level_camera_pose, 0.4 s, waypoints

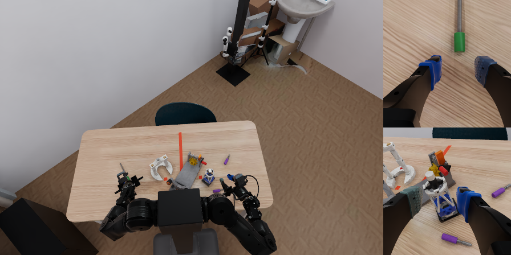R 159 1129 362, -54 34 77, 84 24 49, 41. L -377 1291 397, -33 80 50, 84 1 54, 40. Camera 1334, -1 86 51, 100 1 0
R540782341446534577584524549041 L406823349467580550584501554040

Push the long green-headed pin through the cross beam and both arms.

L405825352467580551584500554041
